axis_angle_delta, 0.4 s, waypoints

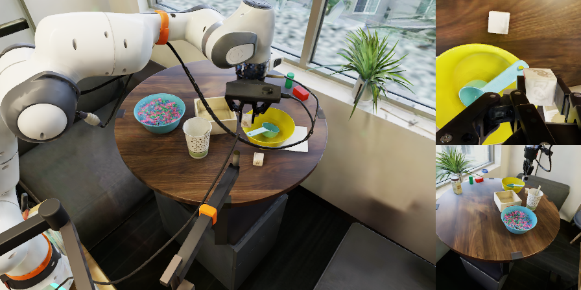R 657 -152 139, 2 0 -100, -62 78 -1, 30. Camera 104 -579 755, 49 48 -73, 71 -70 1

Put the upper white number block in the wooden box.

position: 1.1 13.9 -2.5; rotation: -0.02 0.04 1.00 18.9; gripper: 0.0
